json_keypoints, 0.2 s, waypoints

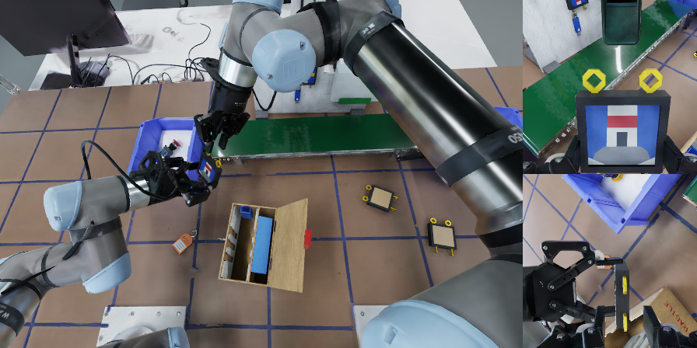R 484 110 324, -35 40 -85, 53 -66 -53, 38. L 448 150 241, 47 -58 -66, -77 -64 1, 72. Camera 183 -26 814, 41 5 -91, -1 -100 -6
{"right": {"points": [526.3, 61.9, 425.8, 469.1, 129.2, 339.6, 499.8, 91.4, 308.9]}, "left": {"points": [390.9, 219.5, 320.4, 412.4, 120.7, 241.1, 483.1, 179.4, 240.4]}}

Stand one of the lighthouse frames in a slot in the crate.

{"right": {"points": [524.3, 63.7, 421.2, 466.9, 131.3, 335.2, 498.0, 93.1, 304.2]}, "left": {"points": [391.2, 219.7, 320.1, 417.5, 124.8, 240.9, 478.6, 175.7, 240.1]}}
